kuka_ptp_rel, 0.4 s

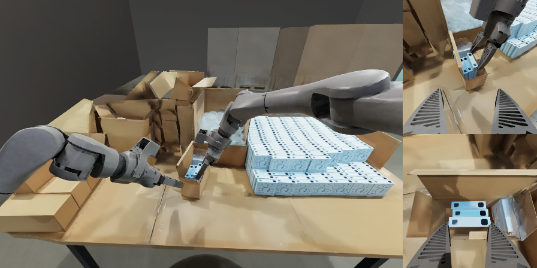R joints 23 -17 -114 -66 67 -38 36, 464 38 105, 10 38 -92, 97 -26 0, 86. L joints 69 55 -6 -139 -94 76 29, 331 156 189, 56 -37 -74, -55 -83 0, 118. Base. Camera -119 24 649, 86 2 -51, 2 -100 0

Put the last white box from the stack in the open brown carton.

R: PTP_REL {A1 -3.33, A2 0.63, A3 2.16, A4 2.06, A5 -3.17, A6 -0.01, A7 0.20}
R: GRIP(81.7)
